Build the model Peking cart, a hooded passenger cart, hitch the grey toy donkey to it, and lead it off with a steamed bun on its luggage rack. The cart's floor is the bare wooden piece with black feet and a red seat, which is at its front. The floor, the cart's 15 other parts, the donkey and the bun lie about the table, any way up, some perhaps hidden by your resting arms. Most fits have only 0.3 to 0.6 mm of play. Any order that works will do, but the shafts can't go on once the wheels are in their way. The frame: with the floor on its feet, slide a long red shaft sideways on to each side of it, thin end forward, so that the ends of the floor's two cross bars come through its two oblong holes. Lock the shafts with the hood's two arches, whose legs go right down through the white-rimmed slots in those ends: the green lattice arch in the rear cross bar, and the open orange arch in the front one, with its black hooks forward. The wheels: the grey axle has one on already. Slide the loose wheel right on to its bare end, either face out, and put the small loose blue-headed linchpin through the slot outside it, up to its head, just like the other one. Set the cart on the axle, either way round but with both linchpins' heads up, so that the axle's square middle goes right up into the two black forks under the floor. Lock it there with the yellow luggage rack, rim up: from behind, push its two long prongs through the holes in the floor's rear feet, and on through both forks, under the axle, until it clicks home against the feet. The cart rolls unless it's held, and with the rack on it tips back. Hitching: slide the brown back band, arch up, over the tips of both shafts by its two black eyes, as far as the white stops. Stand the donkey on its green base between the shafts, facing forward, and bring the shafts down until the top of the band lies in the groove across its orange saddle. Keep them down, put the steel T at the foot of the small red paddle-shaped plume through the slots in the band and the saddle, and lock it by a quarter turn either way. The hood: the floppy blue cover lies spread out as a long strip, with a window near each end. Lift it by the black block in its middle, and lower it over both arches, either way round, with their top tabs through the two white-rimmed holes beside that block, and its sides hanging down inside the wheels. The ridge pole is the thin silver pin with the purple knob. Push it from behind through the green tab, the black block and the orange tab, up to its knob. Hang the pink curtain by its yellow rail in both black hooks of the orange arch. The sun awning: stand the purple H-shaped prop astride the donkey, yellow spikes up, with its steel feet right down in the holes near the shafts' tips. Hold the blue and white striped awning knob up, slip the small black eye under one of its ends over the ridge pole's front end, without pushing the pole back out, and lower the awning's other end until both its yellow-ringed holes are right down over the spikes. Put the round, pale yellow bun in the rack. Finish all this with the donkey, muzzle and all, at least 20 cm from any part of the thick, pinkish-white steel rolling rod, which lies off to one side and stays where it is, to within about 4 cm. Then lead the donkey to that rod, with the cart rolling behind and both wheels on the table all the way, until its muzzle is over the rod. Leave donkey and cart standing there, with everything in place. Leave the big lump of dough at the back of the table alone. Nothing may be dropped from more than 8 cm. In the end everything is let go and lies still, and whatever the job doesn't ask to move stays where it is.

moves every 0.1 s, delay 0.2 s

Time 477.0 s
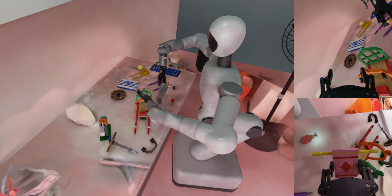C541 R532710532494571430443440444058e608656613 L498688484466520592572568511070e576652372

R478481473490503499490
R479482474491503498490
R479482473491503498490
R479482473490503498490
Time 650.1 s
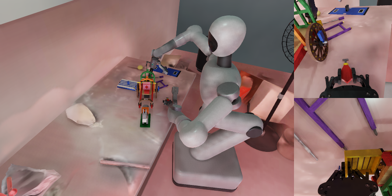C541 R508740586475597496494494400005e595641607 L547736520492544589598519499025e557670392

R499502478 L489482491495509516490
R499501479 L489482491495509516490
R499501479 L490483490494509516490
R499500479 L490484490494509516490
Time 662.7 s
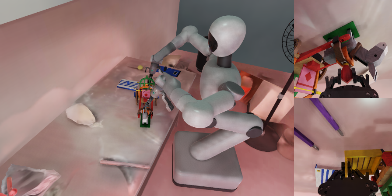C541 R506737566474597502495501400005e586641602 L503712476461590518458500409025e555635394

L502500501499481500490
L502500502499482500490
L501500502500482500490
L500500502500490499490e497488513
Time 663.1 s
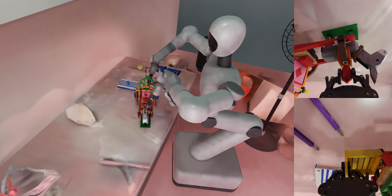C541 R506737566474597502495501400005e586641602 L504712476457590505485499401025e552633399

Le500489507
hold
hold
hold
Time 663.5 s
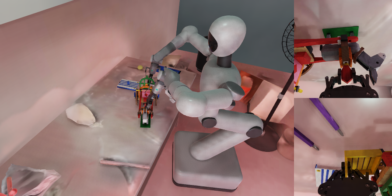C541 R506737566474597502495501400005e586641602 L504712477457590502494499400025e551631403

R500500500500500500514 L500500500501500500514
R500500500500500500509 L500500500500500500509
R500500501500500500507 L501500500500500500508
hold
hold
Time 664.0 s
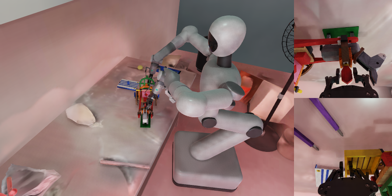C541 R507737566475597502496501400013e586640602 L504713477457590502494499400034e551630403

hold
R500498500 L500497500
R501496500 L500495500
R502492500 L500491500e505483504
R502490500 L501489501e506478505
R502487499 L500485500
R502485499 L502485500
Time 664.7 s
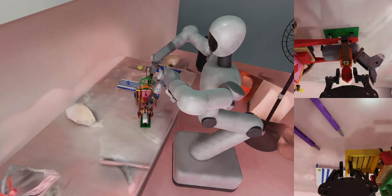C541 R508735566475597502495501400013e587640603 L505710477458591502494499400034e552627404

R502481499 L503482500
R503480499 L503479501e511477503
R501487499 L501486501e509480504
R499494499 L498493499
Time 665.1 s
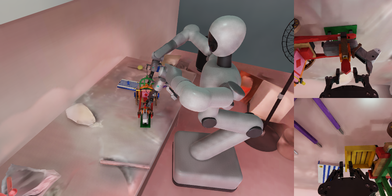C541 R509729566475597502495501400013e589638604 L506704477459591502494500400034e554622404

R499498500
hold
hold
hold
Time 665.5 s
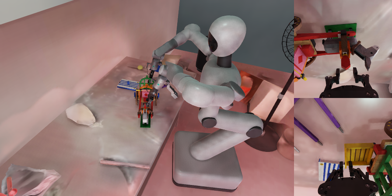C541 R509728566475597502496501400013e591637605 L506703477457590502494499400034e556618405

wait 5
R508501513500502501532
R515502525500504502532
R520504532500505502522
R513503520500503501505
R514504519500503501500
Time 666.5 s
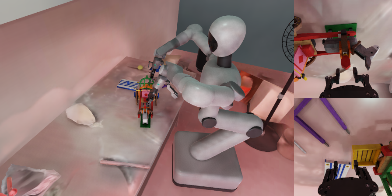C541 R514728574472596504491501400044e598639608 L506703477457590502494499400034e556618405

R517504525501504502500
R521505531501505502500
R513503520500503502500
R514503519500503501500
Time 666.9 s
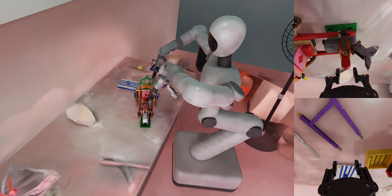C541 R520729584470595507486502401044e608642612 L506703477457590502494499400034e556618405

R517503525501504502500
R520505531501505502500
R514504519500503501500
R514503519500504501500
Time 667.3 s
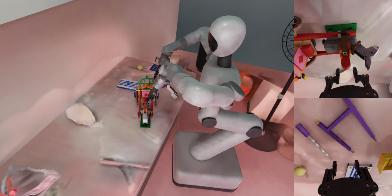C541 R525730594467594509481503402044e619645614 L506703477457590502494499400034e556618405

R517503525500504502500
R520504531500505503500
R514504519500503502500
R514503518500503502500
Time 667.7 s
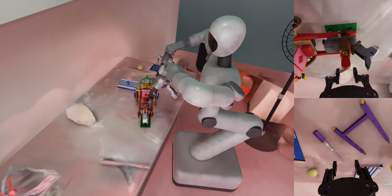C541 R532731605465593512475503403044e629649615 L506703477457590502494499400034e556618405

R516503525500504502500
R519504531500505502500
R512502520500503502500
R513502520500504502500e517498496
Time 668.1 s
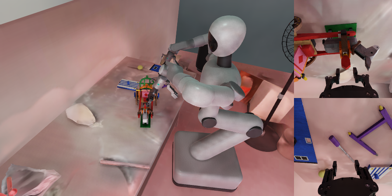C541 R538732614463592514471503404044e639652614 L506703477457590502494499400034e556618405

R516502526500504503500e520497495
R523507533501505502500
R516506521500504501500
R513503520500504501500
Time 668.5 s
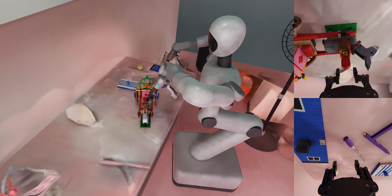C541 R544733624460590516466502406044e647653612 L506703477457590502494499400034e556618405

R516503526500504502500
R520504531500505503500
R514504521500503502500
R511503517500503501500e507493497
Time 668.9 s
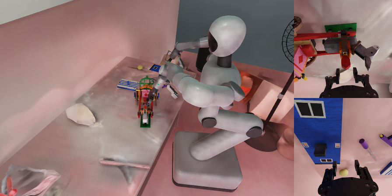C541 R550734634458589518461500408044e653654610 L506703477457590502494499400034e556618405

R510502516500503501500e505492498
R512503516
R509503513501502501500
R507502511
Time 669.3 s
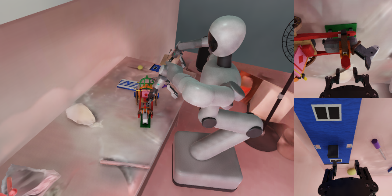C541 R553734640457588520458500409044e656653608 L506703477457590502494499400034e556618405

R507503508
R506503506500501500500
R505502505
R504502506500501500500e500493500
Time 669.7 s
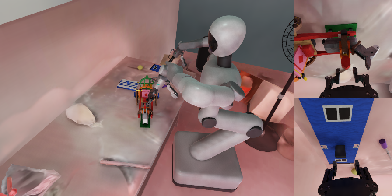C541 R555734644456587521456500410044e658652608 L506703477457590502494499400034e556618405

R505502506e500492500
R504503505500501500500
R502502503
R502502500
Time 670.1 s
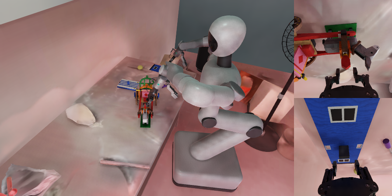C541 R557735646455587522455500411044e658651607 L506703477457590502494499400034e556618405

R502502499
R501502499
R501502499
R501502499
R501502499
R501502499
R501502499
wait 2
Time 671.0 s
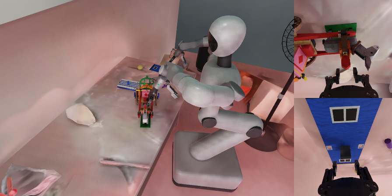C541 R557735646456587522455500411044e658651608 L506703477457590502494499400034e556618405

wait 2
R495508501
R492515503
R495512503
R496511503
R495511503
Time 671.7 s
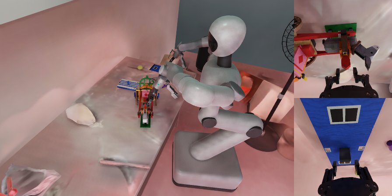C541 R555739647456587522455499411044e655651609 L506703477457590502494499400034e556618405

R495511502
R497508503
R498505502
R498505502
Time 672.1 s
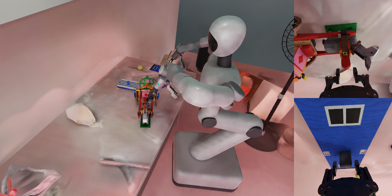C541 R553743648455587522455499411044e652651610 L506703477457590502494499400034e556618405

R497505501
R498504501
R499504501
R498505502
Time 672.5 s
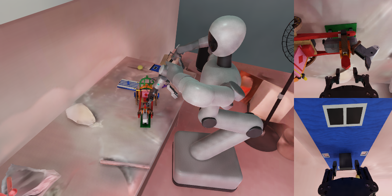C541 R552745648456587522455500411044e650651611 L506703477457590502494499400034e556618405

R498504502
R499502501
hold
R501500500500500500460
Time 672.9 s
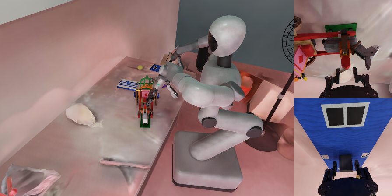C541 R551746649456587522455500411044e649651611 L506703477457590502494499400034e556618405

R500500500500500500460
R500500501500500500468
R500500501500500500471
R500500500500500500471
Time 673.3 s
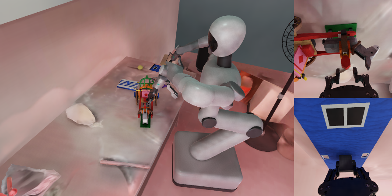C541 R551746649456587522455499411030e649651611 L506703477457590502494499400034e556618405

R500500500500500500471
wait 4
R500477500
R500454501
R496439503
R496438502
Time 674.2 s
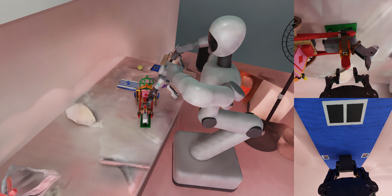C541 R553738648457588521455500411030e651651611 L506703477457590502494499400034e556618405

R492439499e506493498
R488440496e499489500
R480448489501498500490
R472453483501497501490
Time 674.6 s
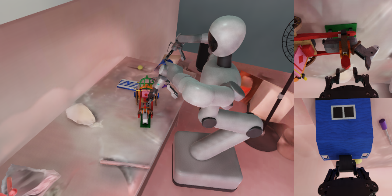C541 R550715648456587521454499411030e654650610 L506703477457590502494499400034e556618405

R465455477501496502490
R465457475501496501490
R465459472501495501490
R465461470501495501490
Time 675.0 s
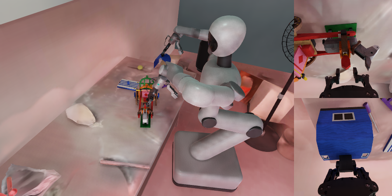C541 R539698639456588520458499409030e645649612 L506703477457590502494499400034e556618405

R467462467501495501490
R468463464501495502490
R469465463501495502490
R470466461501495501490
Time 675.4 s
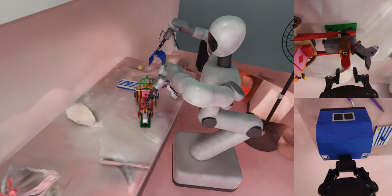C541 R526684625455587517464500407030e632648615 L506703477457590502494499400034e556618405

R475471464501496501490
R480471470502497502490
R482472473502497502490
R489483484
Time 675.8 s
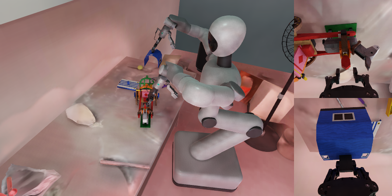C541 R516675611454587515470500405030e621643614 L506703477457590502494499400034e556618405

R490486483501498501490
R488486475500497501490
R486482469500496501490
R491488482
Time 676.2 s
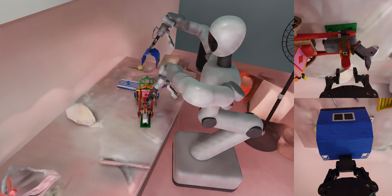C541 R512669602452587514473501404030e615636613 L506703477457590502494499400034e556618405

R492489481501498500490
R490489474501498500490e489478491
R488486467501496501490
R493489481
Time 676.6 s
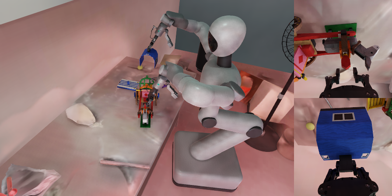C541 R507665591452587512477501403030e610630610 L506703477457590502494499400034e556618405

R494491479501498500490
R493491472500498500490e491478488
R491490465501496501490e490474485
R495492481
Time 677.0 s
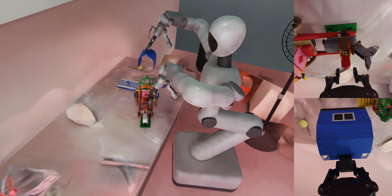C541 R504662580452587510481500402030e606624607 L506703477457590502494499400034e556618405

R497494478501498500490
R496495470500497500490
R495494463501496500490e491477482
R497496476e498478485
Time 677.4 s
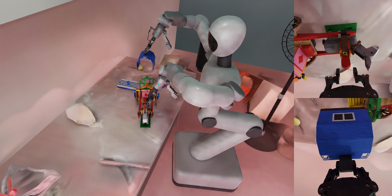C541 R502660570451587509484501401030e603616602 L506703477457590502494499400034e556618405

R499497479501498501490
R499499472500498501490
R500500462501496500490
R499499475501497500490e497482484
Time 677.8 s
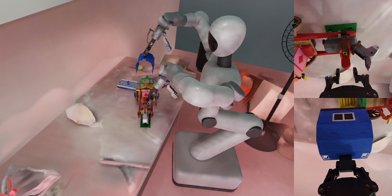C541 R501659559451587507487501401030e600610597 L506703477457590502494499400034e556618405

R501502476501497500490e499483485
R503504473501498501490
R505508464500496500490
R503505477
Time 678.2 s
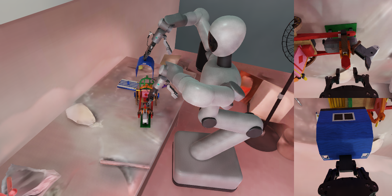C541 R502661547451587506491502400030e598605591 L506703477457590502494499400034e556618405

R504509479
R505516475501498501490e495492488
R507521468501496500490e492492485
R504512483
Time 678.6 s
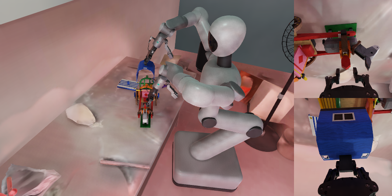C541 R503665536451587504494501400030e595603588 L506703477457590502494499400034e556618405

R502513494
R500518499
R501524500
R501524500
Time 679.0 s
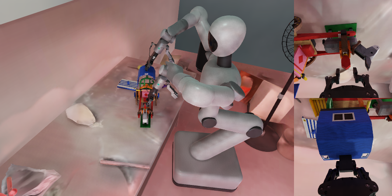C541 R504672532450587504496502400030e593602585 L506703477457590502494499400034e556618405

R501521499
R501518499
R501515499
R501509499
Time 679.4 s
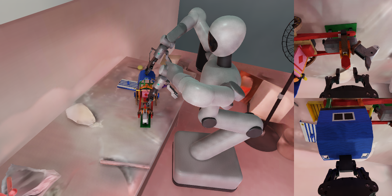C541 R504680532450587504496502400030e591604586 L506703477457590502494499400034e556618405

R500506499501500500490
R500506499
R501508499
R500507499
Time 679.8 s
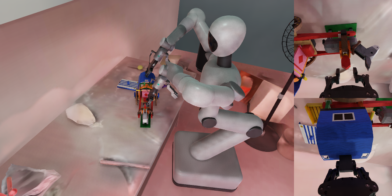C541 R504684531450587505496503400030e589605586 L506703477457590502494499400034e556618405

R500506499
R500506499501500500490
R500505499
R500503500e496505502
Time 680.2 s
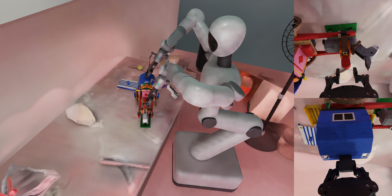C541 R504686531451587505496503400030e588606585 L506703477457590502494499400034e556618405

Re498505503
hold
hold
hold
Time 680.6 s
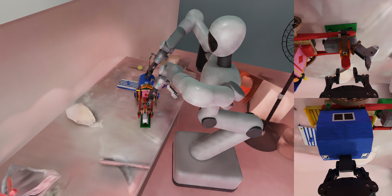C541 R504687531451587506495504400030e587607586 L506703477457590502494499400034e556618405

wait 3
R500501500
R500502500
R500503500
R500504500
R500503500
hold
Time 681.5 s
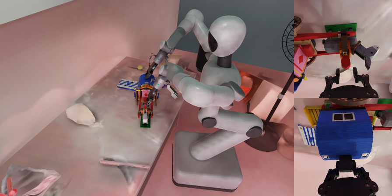C541 R504688531450587506496504400030e587607586 L506703477457590502494499400034e556618405

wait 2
R500502500
R500503500
R501504500
R501505500
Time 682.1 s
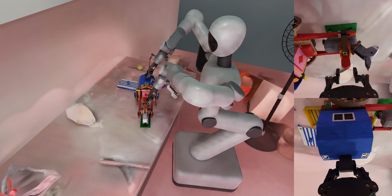C541 R504689531450587506496504400030e587607586 L506703477457590502494499400034e556618405

R500503501
R500502502
R500504502
R500507501498500500490
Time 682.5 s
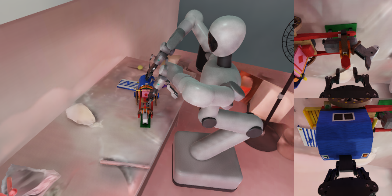C541 R504690531450587506496504400030e586608586 L506703477457590502494499400034e556618405

R501508501497500500490e499510509
R501508501e499510508
R501506499
R500505499498500500490
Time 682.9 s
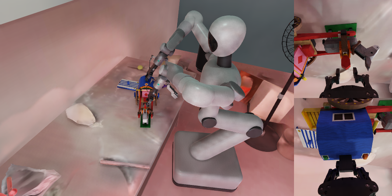C541 R504693532450587503496501400030e586610588 L506703477457590502494499400034e556618405

R500505500
R500506500
R501504500
hold
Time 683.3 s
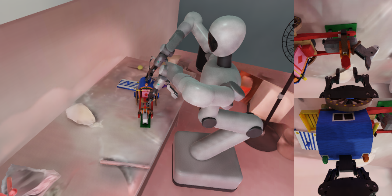C541 R504695532450587502496500400030e586611589 L506703477457590502494499400034e556618405

hold
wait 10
R501501501500500499514
R500501501500500499509
R500501500500500500508
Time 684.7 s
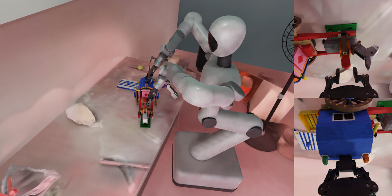C541 R504695532450587502496500400030e586612589 L506703477457590502494499400034e556618405

hold
hold
hold
R501498500
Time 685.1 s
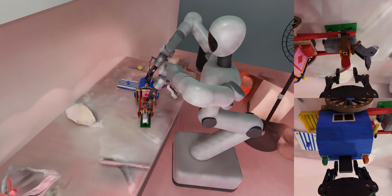C541 R504695532450587502496500400038e586612589 L506703477457590502494499400034e556618405

R501496500
R502492500
R503490500
R504486499
R504484499
